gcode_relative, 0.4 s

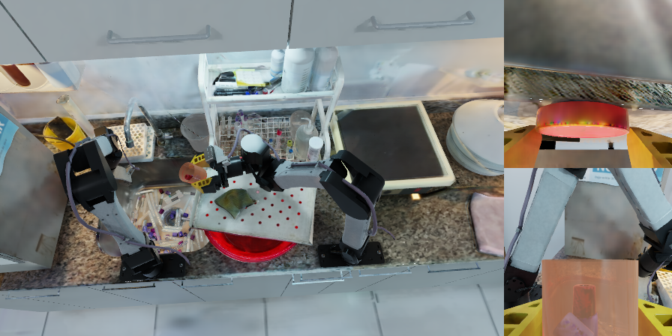R 195 145 235, -17 99 0, 98 17 9, 50. L 294 531 20, -18 59 -79, -97 -25 3, 57. Camera -197 -5 967, 48 -1 -88, -6 -100 -2

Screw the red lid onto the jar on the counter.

T1 G91 G1 X0.0 Y0.0 Z0.0 A0.0 B0.0 C0.0 S29.6
T2 G91 G1 X0.7 Y-1.2 Z0.1 A-0.6 B-0.2 C-0.2 S71.7
